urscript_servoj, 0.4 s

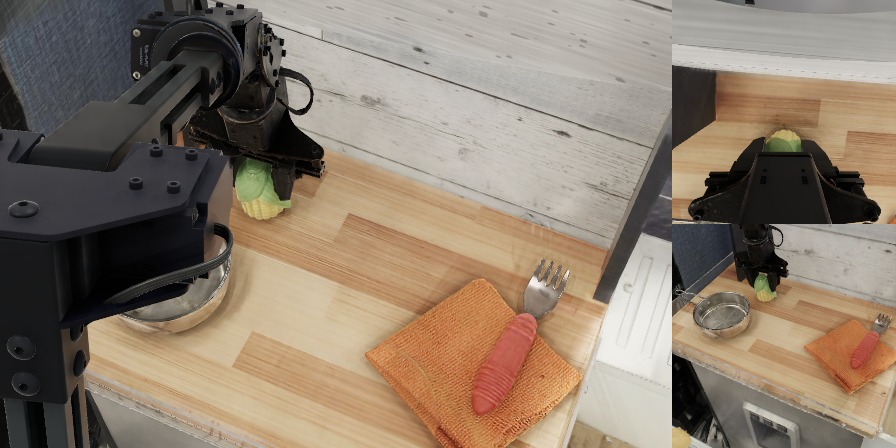R joints 18 25 6 1 49 12, 368 112 33, 13 1 -99, 8 -100 0, 33. Camera 0 -118 600, 51 24 -83, 42 -91 0
servoj([0.3135, 0.4392, 0.1045, 0.0182, 0.8565, 0.2023])
rq_move(105)

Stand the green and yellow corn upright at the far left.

servoj([0.3129, 0.4396, 0.1048, 0.0206, 0.8558, 0.1913])
rq_move(46)
